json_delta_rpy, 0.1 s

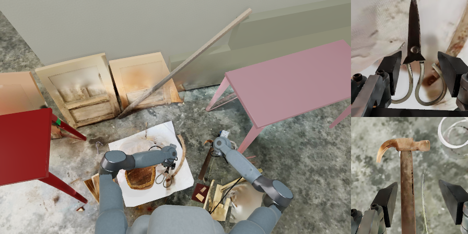R 543 -258 158, 27 -10 -96, -34 -94 0, 51. L 412 62 52, -4 1 -100, -29 -96 0, 43. Camera 67 22 1544, 44 1 -90, 5 -100 2

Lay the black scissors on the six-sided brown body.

{"left": {"position": {"x": 1.3, "y": 0.6, "z": -8.4}, "rotation": {"roll": 0.0, "pitch": -0.2, "yaw": 0.0}}}
